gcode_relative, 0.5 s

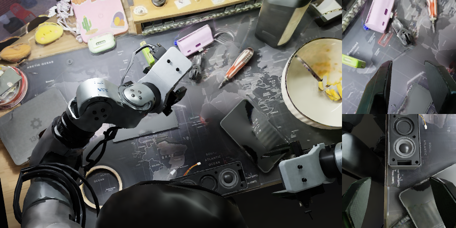R 150 -169 98, -23 60 -76, 93 36 0, 63. L 304 30 90, 50 -40 -77, -61 -79 0, 37. Camera 120 16 727, 19 2 -98, 13 -99 0

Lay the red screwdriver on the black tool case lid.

T1 G91 G1 X0.0 Y0.0 Z0.0 A0.0 B0.0 C0.0 S63.3
T2 G91 G1 X29.2 Y-64.5 Z-1.6 A-2.2 B-1.5 C2.8 S37.6
